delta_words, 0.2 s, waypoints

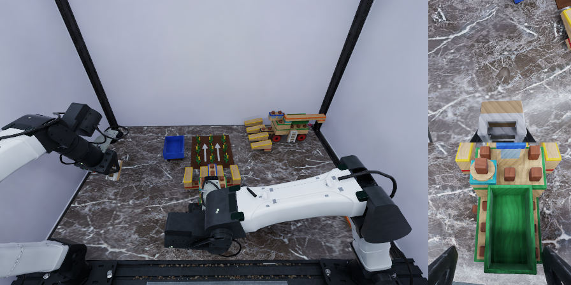R -14 505 303, -8 67 74, 100 3 7, 75. L -329 459 419, 11 91 39, 96 0 -26, 31. Camera 660, -1 65 76, 100 1 0

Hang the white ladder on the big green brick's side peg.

R right 9 down 1 away 5 tipaway 2 cw 1 tipright 2 open 1 L right 0 tipaway 0 close 31
